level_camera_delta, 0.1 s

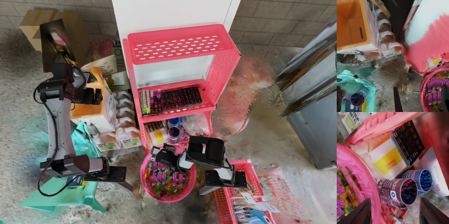R -22 1037 326, -34 66 66, 26 -61 75, 48. L -348 678 448, 4 88 47, 100 -1 -6, 98. Camera 981, 0 88 48, 100 0 0

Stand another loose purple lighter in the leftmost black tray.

R484533466498460469499 L500500500500500500500
